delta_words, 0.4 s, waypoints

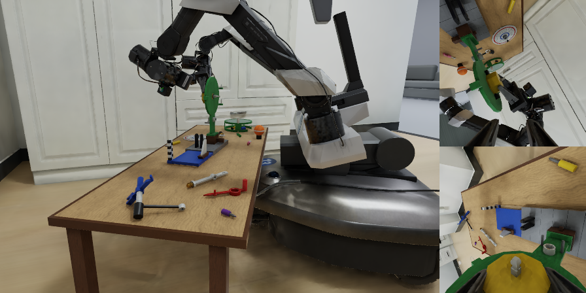R -59 83 1157, 4 73 -68, 23 65 72, 57. L -125 18 995, 24 15 96, -86 -42 28, 30. Camera 600, 0 25 97, 100 0 0

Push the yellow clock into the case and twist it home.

R away 3 tipnear 1 open 15 L right 0 tipaway 0 open 1
